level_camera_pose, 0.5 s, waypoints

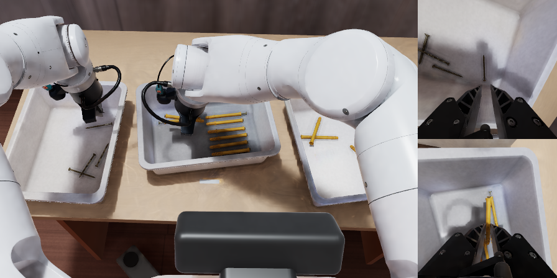R -54 763 517, -15 96 25, 9 -24 97, 7. L -259 768 539, 7 99 12, -19 -10 98, 16. Camera 835, 0 86 51, 100 0 0
R486691379485596525509476597007 L435692385507599512481490598016

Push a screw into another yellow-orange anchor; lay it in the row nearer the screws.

R483693382496597524487476596000 L435692385506599512481490598017
